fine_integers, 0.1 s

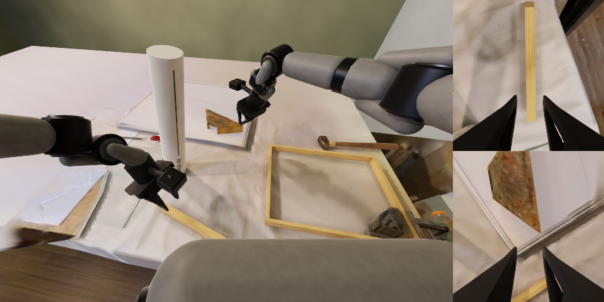R 604 -13 104, 27 27 -93, 68 -73 -1, 35. L 293 195 81, -21 -37 -90, -87 50 -1, 35. Base. Camera 62 58 495, 70 -1 -71, 0 -100 1
60382,-1272,10394,-27360,-10756,-5305,3538,29257,19506,8136,13708,-23798,3192,3488,0,0,0

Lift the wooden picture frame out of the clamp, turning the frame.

59242,-3864,10464,-27765,-10201,-4966,3573,29130,18211,8194,13317,-24159,2969,3644,-3,-1,-1
